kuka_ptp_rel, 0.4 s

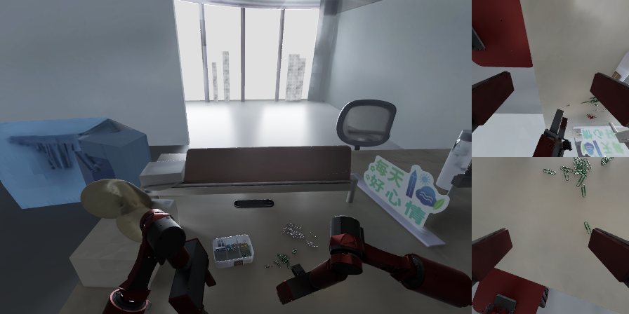R joints 165 -68 -160 -104 59 92 54, 499 -176 83, 40 16 -90, 34 -94 -1, 92. L joints -110 -116 128 -108 -10 125 -141, 448 72 127, 0 -34 -94, 100 1 0, 92. Torso joints 554. Base. Head 0 26. Camera 83 -5 734, 89 0 -45, -1 -100 -1

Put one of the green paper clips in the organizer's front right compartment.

R: GRIP(91.6)
L: GRIP(91.0)
SET_base({forward 19.7, left 2.5, turn_left 0.00})
